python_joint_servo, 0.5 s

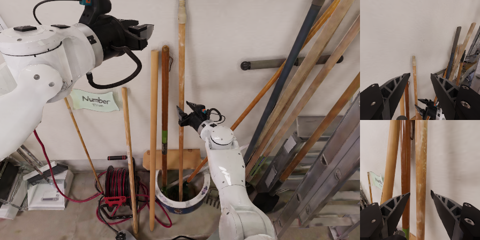R joints -58 -97 100 -49 -12 0 29, 696 -67 842, 88 45 -15, 44 -89 -10, 51. L joints 4 -41 -35 -105 -108 41 29, 551 50 1290, 79 -58 -21, -58 -81 7, 51. Camera 67 7 1551, 62 -6 -78, -9 -100 0
right.servo_j([-1.009, -1.694, 1.738, -0.856, -0.212, 0.007, 0.513])
right.gripper.move(0.051)
left.servo_j([0.073, -0.708, -0.614, -1.839, -1.887, 0.716, 0.503])
left.gripper.move(0.051)

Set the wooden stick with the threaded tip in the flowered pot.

right.servo_j([-1.330, -1.691, 1.758, -1.354, -0.195, 0.173, 0.624])
right.gripper.move(0.052)
left.gripper.move(0.052)
